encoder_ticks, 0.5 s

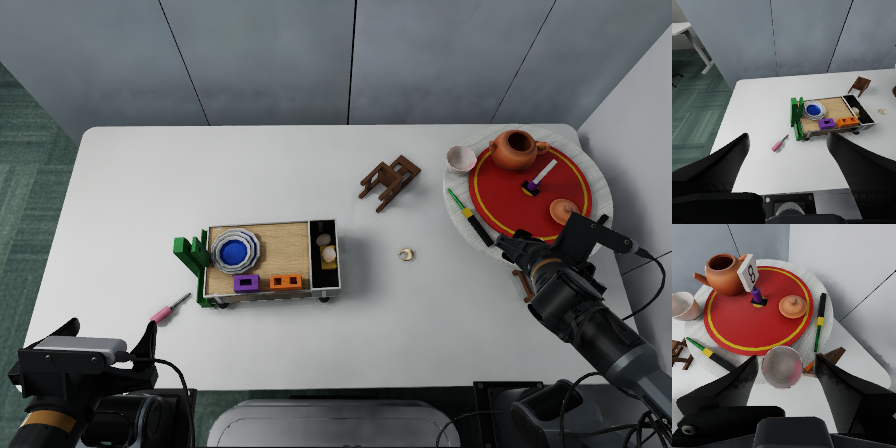R joints 23 60 -29 -50 49 83, 245 -345 183, 57 -35 -74, -53 -85 0, 73. L joints -1 1 -29 1 64 1, 107 303 266, 84 -2 -54, -5 -100 -4, 100. Camera 2 12 837, 41 -2 -91, -1 -100 1
2305,2735,1714,1482,2601,2988,73,2038,2054,1716,2062,2776,2055,100

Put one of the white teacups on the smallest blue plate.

2296,2759,1736,1457,2559,3017,73,2038,2054,1716,2062,2776,2055,100
